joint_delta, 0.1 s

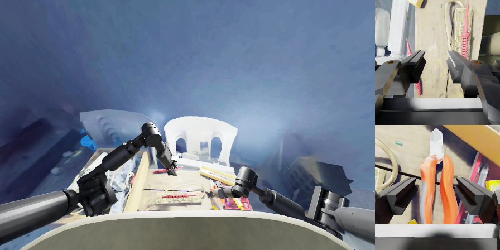R joints -67 72 33 -101 14 84 45, 429 -181 13, 36 8 -93, 22 -97 0, 63. L joints -127 -101 142 -82 -32 99 29, 499 72 158, 0 -26 -97, -100 0 0, 36. Torso joints 194. Base. Camera 115 -2 818, 78 -1 -63, -1 -100 0

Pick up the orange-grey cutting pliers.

R500500500500500500500499 L500500500500500500500502 B500500500
